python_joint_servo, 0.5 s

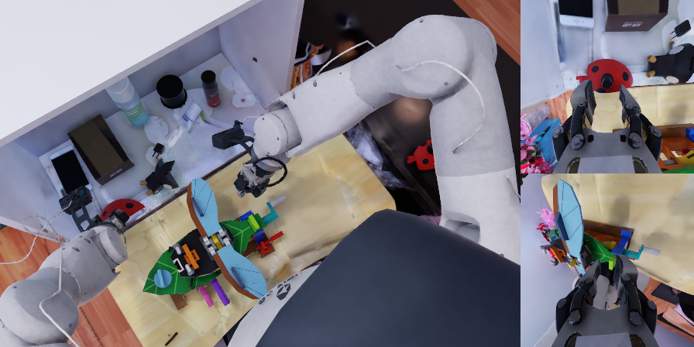R joints 24 -70 -66 -103 83 7 19, 364 -78 188, 0 42 -91, -1 -91 -42, 23. L joints 7 -76 68 -70 -68 5 11, 526 227 72, 53 -11 -84, -3 -99 11, 43. Camera 131 39 1150, 25 -17 -95, -57 -82 0
right.servo_j([0.417, -1.216, -1.146, -1.797, 1.444, 0.122, 0.332])
right.gripper.move(0.023)
left.servo_j([0.114, -1.328, 1.191, -1.215, -1.192, 0.086, 0.197])
left.gripper.move(0.043)

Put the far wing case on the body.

right.gripper.move(0.024)
left.servo_j([0.176, -1.356, 1.183, -1.116, -1.194, 0.070, 0.167])
left.gripper.move(0.044)
